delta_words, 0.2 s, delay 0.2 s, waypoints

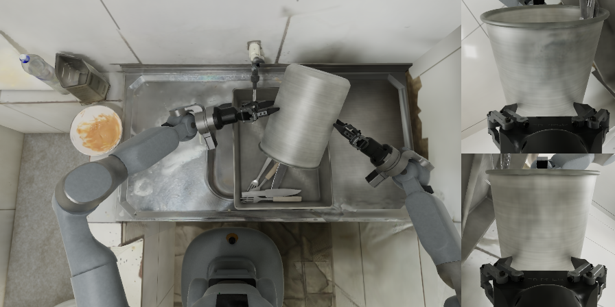R 281 799 241, -84 -17 52, -13 -85 -50, 99. L 135 793 283, 97 -21 14, 11 85 52, 97. Camera 1423, 0 98 18, 100 0 0

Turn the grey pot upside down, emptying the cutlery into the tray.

R left 16 up 44 near 18 tipaway 15 ccw 5 tipright 5 close 6 L left 2 up 36 near 27 tipaway 16 cw 5 tipleft 1 close 4
